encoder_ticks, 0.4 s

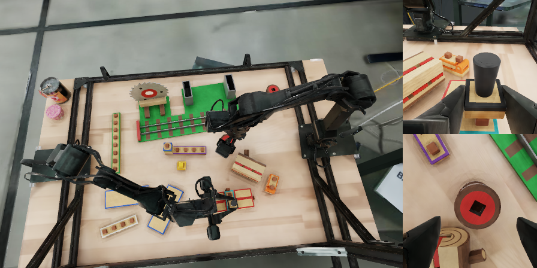R joints 0 99 77 -61 5 34, 14 -127 115, 8 11 -99, 82 -57 0, 65. L joints -28 131 77 35 -31 -8, -207 -102 102, 6 -96 -27, -100 -6 -1, 31. Camera -261 -15 890, 36 -2 -93, -9 -100 -2
2048,3176,2921,1356,2105,2439,65,1735,3537,2925,2445,1691,1956,31

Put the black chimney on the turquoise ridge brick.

2048,3176,2921,1356,2105,2439,66,1735,3560,2915,2483,1696,1961,0
